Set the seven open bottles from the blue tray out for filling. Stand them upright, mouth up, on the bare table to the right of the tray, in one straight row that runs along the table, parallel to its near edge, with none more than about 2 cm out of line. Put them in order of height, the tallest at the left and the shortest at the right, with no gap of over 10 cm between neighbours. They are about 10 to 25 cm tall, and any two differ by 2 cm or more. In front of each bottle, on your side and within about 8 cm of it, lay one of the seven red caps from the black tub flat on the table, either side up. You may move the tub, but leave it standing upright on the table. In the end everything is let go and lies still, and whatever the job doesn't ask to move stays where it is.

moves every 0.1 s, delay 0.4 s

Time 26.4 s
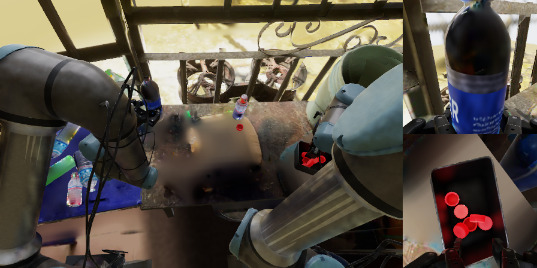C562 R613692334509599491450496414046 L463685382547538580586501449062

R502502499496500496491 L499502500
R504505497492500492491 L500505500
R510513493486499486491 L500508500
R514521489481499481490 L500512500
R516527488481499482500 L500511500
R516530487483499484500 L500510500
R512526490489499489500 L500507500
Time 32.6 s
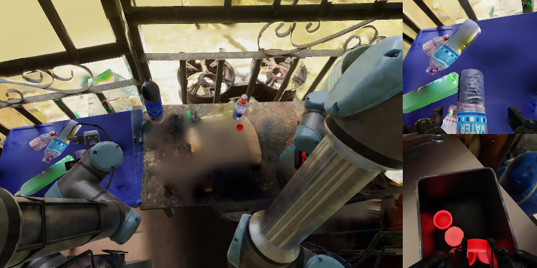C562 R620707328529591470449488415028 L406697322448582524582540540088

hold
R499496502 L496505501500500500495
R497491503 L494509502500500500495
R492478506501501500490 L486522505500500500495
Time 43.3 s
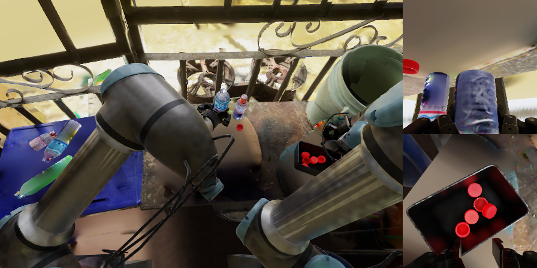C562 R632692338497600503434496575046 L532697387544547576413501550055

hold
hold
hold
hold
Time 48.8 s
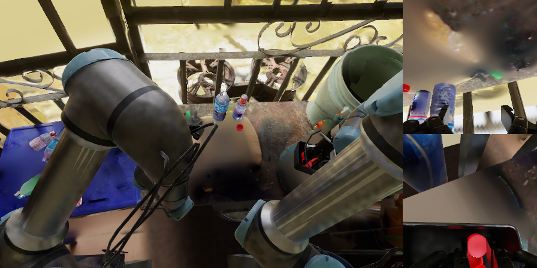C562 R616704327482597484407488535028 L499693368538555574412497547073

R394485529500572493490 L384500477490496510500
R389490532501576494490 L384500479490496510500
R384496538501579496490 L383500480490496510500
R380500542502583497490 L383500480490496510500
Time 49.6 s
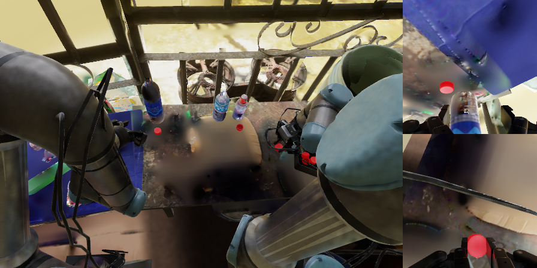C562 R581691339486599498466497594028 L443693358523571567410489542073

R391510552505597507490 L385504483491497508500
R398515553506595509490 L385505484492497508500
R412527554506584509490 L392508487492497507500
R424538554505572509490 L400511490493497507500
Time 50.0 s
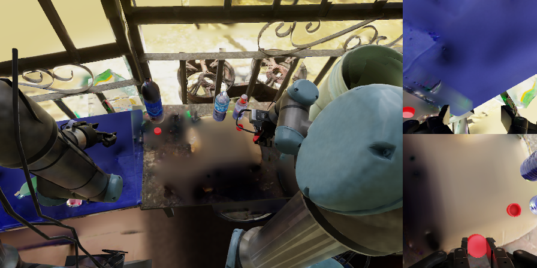C562 R561692347489599506515496599028 L415693354514578561410485540073

R440545549505557507490 L420514495494498505500
R455550543504541506490 L438517499495498504500
R471542531503526504490 L460516501497499502500
R483532519501514502490 L476514503
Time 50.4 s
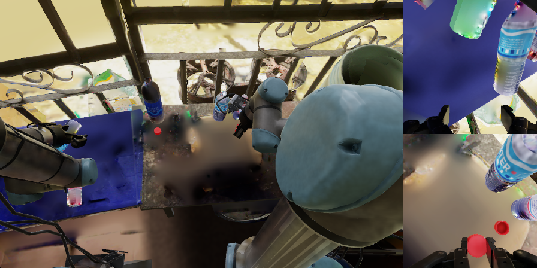C562 R545694357492599514563494577028 L388694352507583556410481539073

R492520510501507501490 L488510502
R496511505500503501490 L494507501
R498506503 L497505500
R499503502 L498503500
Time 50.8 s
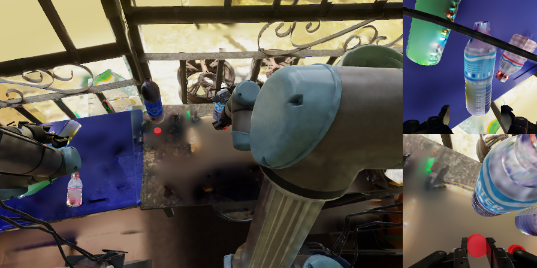C562 R533704367494598520588496547028 L372698352503585553410479538073

R499502501 L499502500
hold
hold
hold
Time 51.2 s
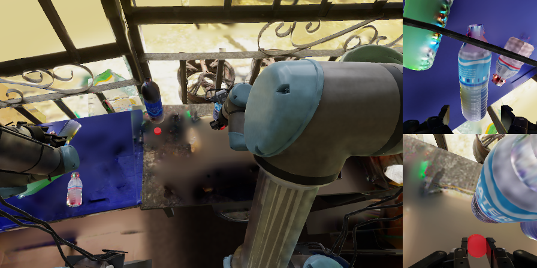C562 R532708369494598521590496544028 L370699352503585552410479538073

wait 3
R501502500 L500504503499499501509
R501505500 L500509506499499501509
R501509500 L500521514498498501509
R501512500 L501532521497498501509
R500512500 L501541526497498501505
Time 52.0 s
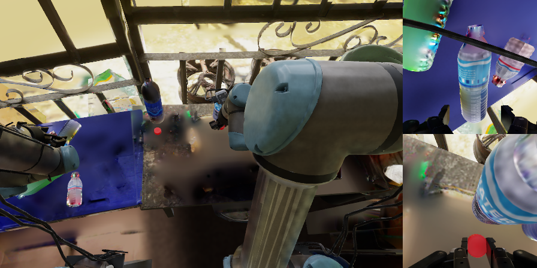C562 R532708369494598521590497544028 L370700352503585552410479538073

R500510500 L501547529497498501500
R500507500 L500544526
R500504500 L500539523
R500502499 L500529517
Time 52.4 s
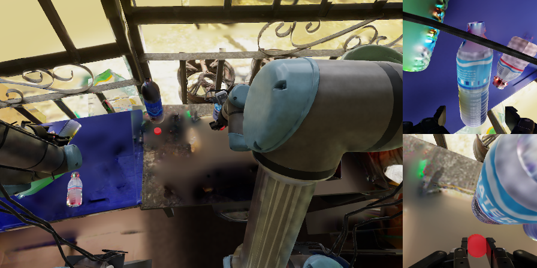C562 R532710369494598521590497543028 L370704355501586551410479537081

L500520512
L501512507
L501507504
L501504502
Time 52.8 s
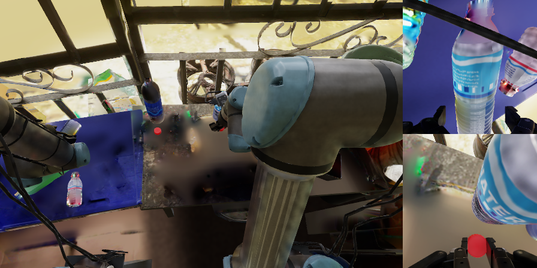C562 R532712369494598521590497543028 L370714361500587549409479537082

L501502501
hold
hold
hold
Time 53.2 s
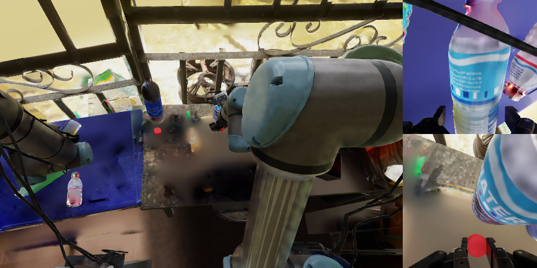C562 R532712369494598521590496543028 L370718363500587549409479537082

R500500501500500500518 L500500500500500500460
R500499501500500500518 L500499500500500500460
R500499501500500500518 L499499500500500500460
R500499501500500500518
R500499501500500500518 L499500500500500500460
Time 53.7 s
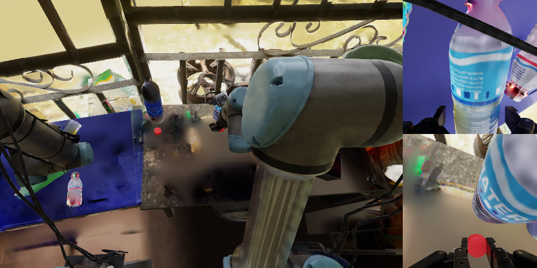C562 R532712369494598521590497544028 L370718363500587549409479537082

L500500500500500500460
L500500500500500500460
L500500499500500500460
L500500499500500500460
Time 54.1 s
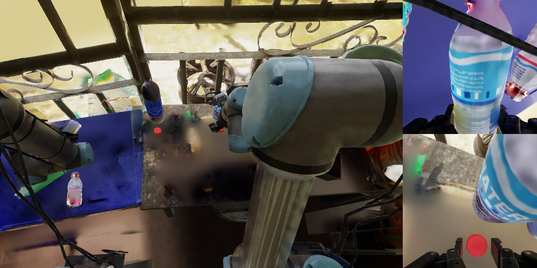C562 R532712369494598520590497544044 L370718363500587549409479537057

hold
hold
R500495500 L500494500
R500491500 L500488500
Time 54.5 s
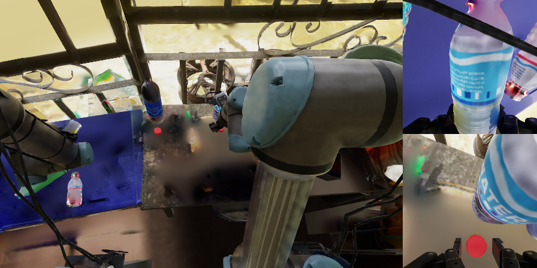C562 R532712369494598521590497544046 L370718363500587549409479537055

R510481497500496498500 L503474500500502501490
R520473494500492497500 L506462500501505502490
R543470486499483495500 L521455499502515506490
R563470479499474493500 L535451499504524510490
R584473473498466491500 L556456498507538516490
R598477468498459490500 L572461498510549521490
R606479465497456489500 L584465497513556526490
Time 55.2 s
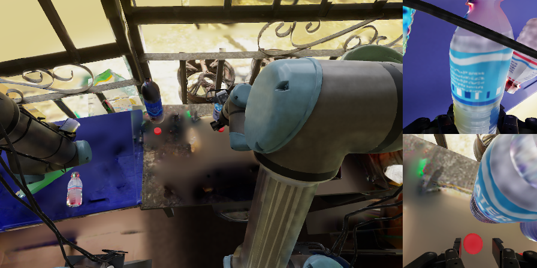C562 R534708369494598521589495546046 L370713363500587549410479538055

R611481463497453489500 L592468496515560529490
R612482462496453489500 L597466494516559530490
R613482462496452490500 L600464492517556529490
R614482462495452490500 L602459489516551528490
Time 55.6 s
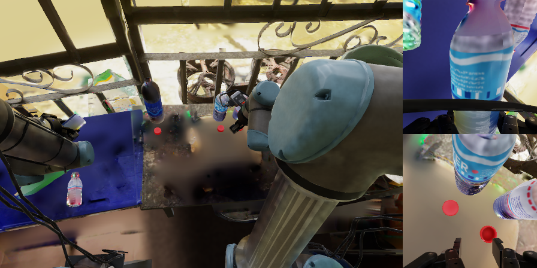C562 R552701363496598518573490567046 L382703362504585553427467559055

R614482462495452491500 L603454487516546526490
R615482461494451491500 L605450485516542525490
R615482461494451492500 L606447483516540524490
R610485463494453492500 L606446482516538524490
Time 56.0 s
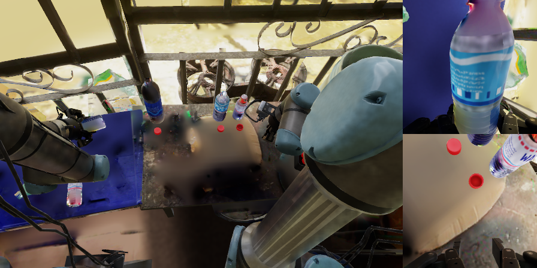C562 R579696354499599515540487591046 L405695361513579560472445579055

R606488466494456493500 L606445482517537524490
R586497472495464495500 L604452487518537525490
R569504478496472496500 L603459492519538527490
R545508485497481498500 L598478505522540530490
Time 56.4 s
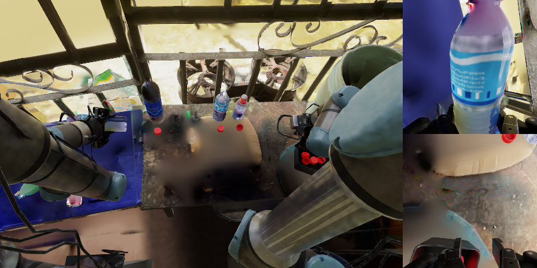C562 R607691345502599510500490600046 L430683357520574564514433573055

R527511491498489499500 L593495517525543533490
R515509495499494499500 L588513530528545537490
R507506498 L585528540531547539490
R504504499 L582537546533546542490
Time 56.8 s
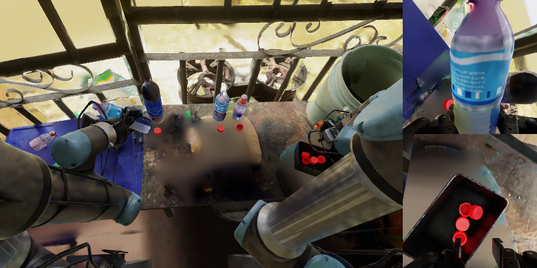C562 R628690338504600507468495595046 L454672353525569568549430553055

R502503499 L581543550535546543490
R501502499 L577546552534542541490
R500502499 L574548553533539539490
R500502499 L566547553528531532490
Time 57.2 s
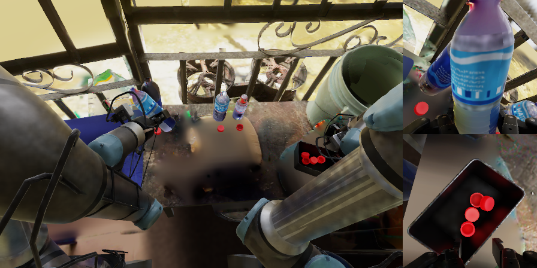C562 R633691336505600506462496592046 L476673359533561572580442513055

L558547552522524525490
L545542546515515517490
L534538539509509510490
L522529528505505505490
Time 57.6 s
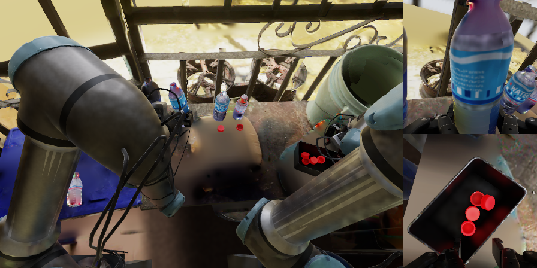C562 R634692336505600506461496592046 L495683371540552575592475469055

L514522518502502503490
L507514511
L504508506
L502505503
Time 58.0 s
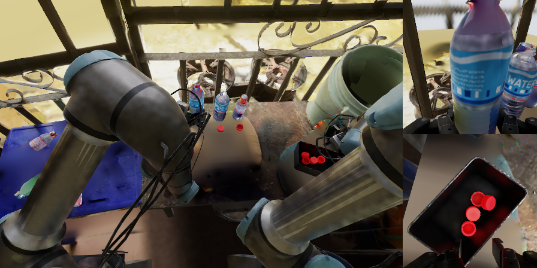C562 R634692336505600506461497592046 L507693382544547576588496452055

L501503502
L501502501
hold
hold
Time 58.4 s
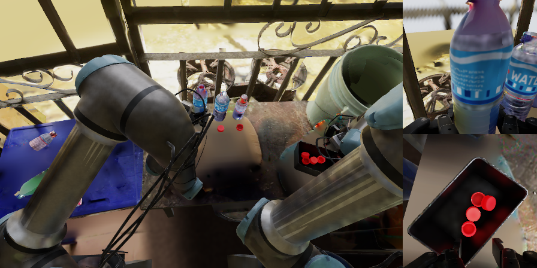C562 R634692336505600506461497592046 L509697386544547576587498451055

hold
hold
hold
R496501498502500499488 L500502499
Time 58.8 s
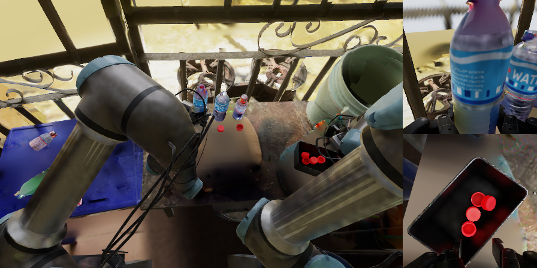C562 R634692336505600506461497592046 L509698386544547576587498451055

R493503496504500498488 L500505499
R486510492507500495488 L500509499
R480516488510500493490 L500511500
R479525487511501492494 L500511500
R479532488512501492500 L500509500
R485534492509501494500 L500506500
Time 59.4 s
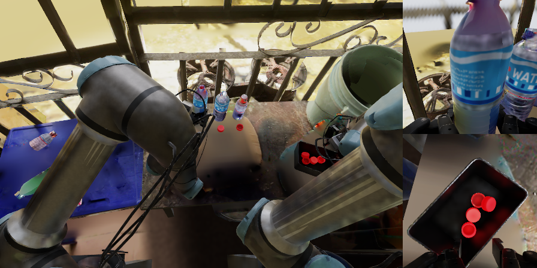C562 R633693335505600507461496592043 L509699386544548576587498451055

R491533496506500496500 L500503500
R495526499503500498500
R498520500
R499513500
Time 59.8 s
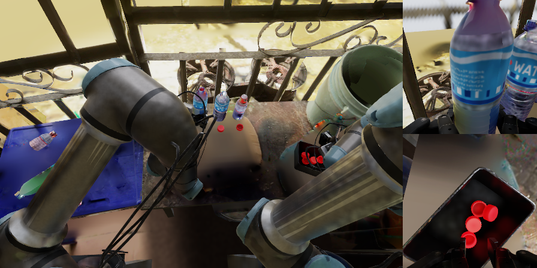C562 R628698333512598515461490592033 L510701386544548576587498451055

R499508500
R499504500
R499502500
hold
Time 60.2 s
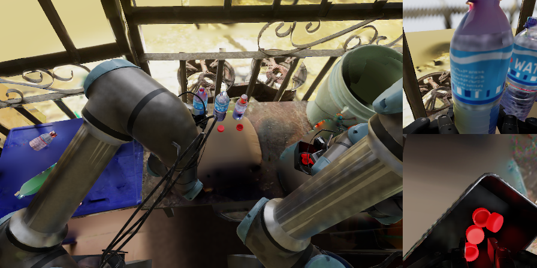C562 R627704332514597519461488591034 L510702386544548576587498451055

hold
hold
hold
R500502500 L500500500500501499519
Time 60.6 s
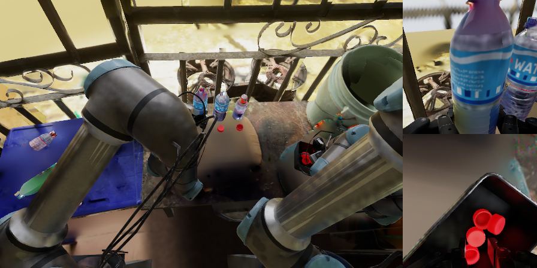C562 R627706332514597519461488591034 L510702386544547576587498451055

R501504501 L500500500500501499519
R501508502 L500500500500501499519
R502511503 L499500501500500500519
R503512503 L499500500500500500519
R504513504 L499500500500500500505
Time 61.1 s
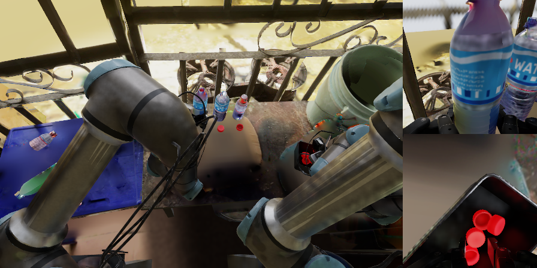C562 R627706332514597519461488591034 L510702386544547576587498451055

R503512504
R503511503
R503508503
R502505502
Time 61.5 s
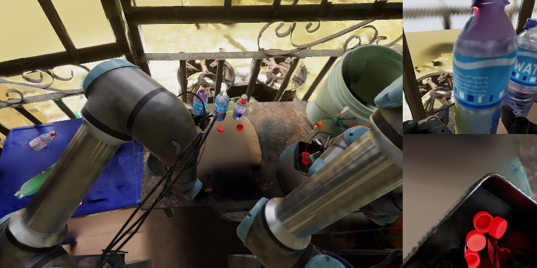C562 R627708333514597519461488591034 L510702386545547576587497450074

R502503502
R502501501
hold
hold
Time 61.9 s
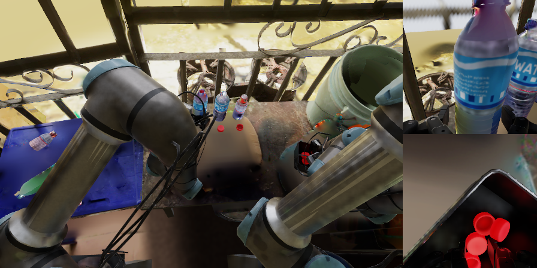C562 R627711333514597519461488591034 L509702386545547576587497450074

hold
R501499500501500500466 L499497496
R501499500501500500466 L496494492
R501499500500500500466 L489486482499499500500
L483477473
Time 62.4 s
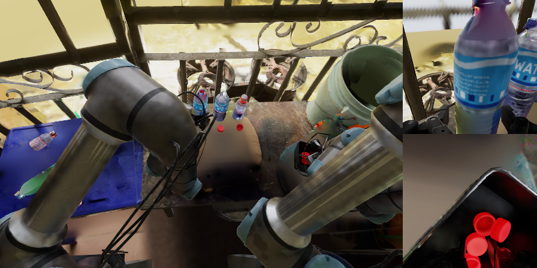C562 R627712333514597519461488591034 L509702386545547576587497450074

R499500499500500500472 L467474463492493496500
R499500499500500500472 L453472456486488493500
R498495498500500500472 L432478453476477487500
R498490498 L415484451467468483500
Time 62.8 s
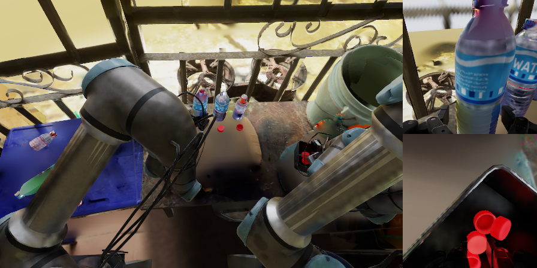C562 R628711334514597519461488591029 L508701384545547576587497451074

R495477495 L400489452461458479500
R493464494 L392492453458451478500
R480455495500496500490 L386491459458445478500
R468449497499493500490 L384489464459441480500
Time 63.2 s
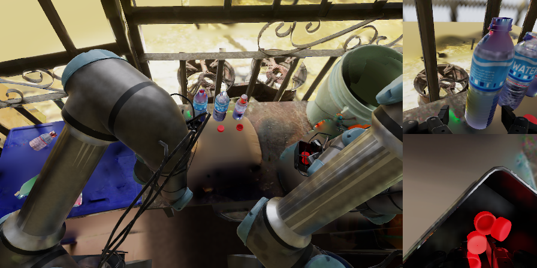C562 R628711333514597519461488591029 L498695374540554574591488460074

R445451505498486499490 L382485472463438483500
R425455511498481499490 L382481478465435485500
R408462517497476498490 L381477483469433489500
R397468521497472498490 L382474487472431491500
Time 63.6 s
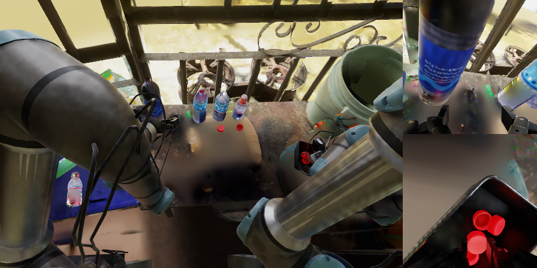C562 R626704332514597519460488591029 L472692365524573565594465504074

R390475525497470498490 L381473489476430495500
R386480527498469498490 L380474491479429499500
R384485529498469498490 L379479493483428503500
R382490530498468498490 L378483495485427507500
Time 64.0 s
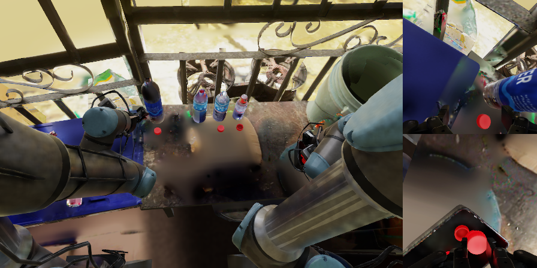C562 R610693335512597519448489585029 L444689360504588547571465561074

R382494531499468498490 L377491497489427512500
R381497531499468498490 L376497499491427515500
R381502529499468498490 L380504500494431518500
R381505528499468498490 L385510500496435520500
